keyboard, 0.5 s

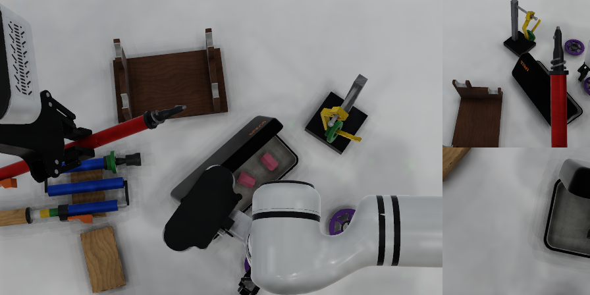R 57 908 87, 0 100 1, 59 -1 81, 61. L -150 721 195, 49 87 9, 17 0 -99, 15. Camera 924, 0 97 26, 100 0 0

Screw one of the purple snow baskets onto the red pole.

R> x22 L> x15
